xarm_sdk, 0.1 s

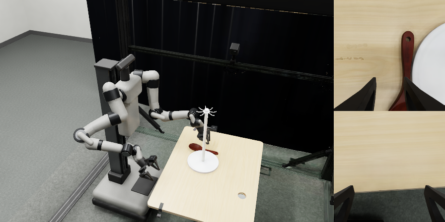R 357 -285 62, 76 1 -65, 0 -100 -1, 89. L 574 133 67, 50 3 -87, 5 -100 0, 34. Base. Camera 911 -1430 1402, -32 76 -56, 92 38 0
right.set_servo_cartesian([357.5, -285.1, 62.1, -179.0, -49.8, -0.9])
right.set_gripper_position(842)
left.set_servo_cartesian([574.3, 133.0, 66.9, -180.0, -29.9, 2.9])
left.set_gripper_position(321)
base.move(0.0, 0.0, 0.0)

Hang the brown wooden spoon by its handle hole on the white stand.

right.set_gripper_position(840)
left.set_servo_cartesian([574.3, 133.1, 66.9, -179.9, -30.0, 2.8])
left.set_gripper_position(320)
base.move(9.7, -2.8, -0.6)
